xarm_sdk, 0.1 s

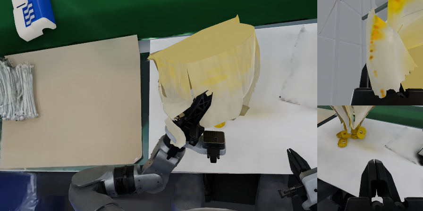R 156 -130 80, 84 39 -38, 42 -91 0, 0. L 256 27 242, 69 -55 47, 60 7 -80, 5. Camera 152 -11 711, 16 27 -95, 5 -96 -26
right.set_servo_cartesian([156.2, -130.2, 79.6, 179.3, -67.5, 25.5])
right.set_gripper_position(0)
left.set_servo_cartesian([255.9, 26.5, 241.8, -59.5, 22.3, -116.2])
left.set_gripper_position(53)

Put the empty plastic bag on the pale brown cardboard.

right.set_servo_cartesian([156.3, -129.9, 79.7, 179.3, -67.5, 25.6])
left.set_servo_cartesian([253.1, 26.3, 259.4, -57.2, 23.9, -115.3])
left.set_gripper_position(0)
